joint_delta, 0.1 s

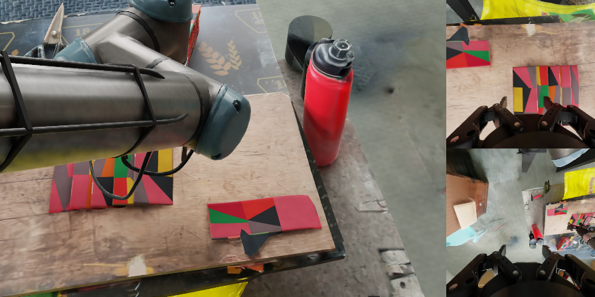R joints 44 -127 110 -95 -69 -41, 375 -368 415, 49 0 -87, 1 100 1, 87. L joints 55 -65 106 -126 -85 -38, 542 111 22, -1 13 -99, -4 99 13, 88. Camera 1 5 716, 63 -1 -78, -1 -100 0

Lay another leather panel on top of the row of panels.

R500500500500500500501 L450463510510488687500
